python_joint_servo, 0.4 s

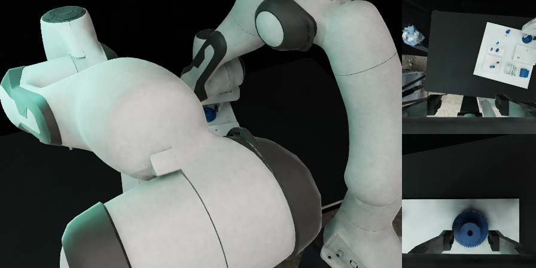R joints 18 37 -7 -118 10 154 64, 574 -148 37, 0 0 -100, -26 -96 0, 50. L joints 1 -39 -1 -158 0 120 45, 332 249 330, 2 1 -100, 0 -100 -1, 78. Camera -301 328 961, 61 -32 -72, -46 -89 0
right.servo_j([0.309, 0.648, -0.123, -2.055, 0.174, 2.692, 1.110])
right.gripper.move(0.050)
left.servo_j([0.010, -0.684, -0.016, -2.756, 0.000, 2.090, 0.785])
left.gripper.move(0.078)

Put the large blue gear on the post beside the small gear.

right.servo_j([0.305, 0.670, -0.120, -2.037, 0.176, 2.696, 1.107])
right.gripper.move(0.052)
